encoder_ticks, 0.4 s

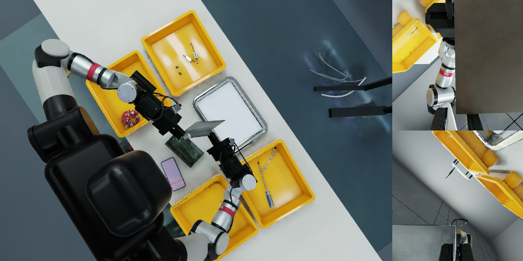R joints -44 -34 30 -61 -138 68 -68, 349 -28 185, 4 100 -6, -75 -1 -67, 2. L joints -19 73 -30 -134 121 17 30, 246 40 300, 23 -94 -26, 74 0 67, 14. Camera 287 -6 1221, 2 3 -100, 83 -56 0
1545,1661,2387,1354,484,2820,1271,2,1835,2879,1705,518,3425,2239,2393,14

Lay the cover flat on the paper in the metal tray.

1545,1661,2387,1354,483,2820,1271,0,1868,2874,1740,519,3449,2261,2418,16
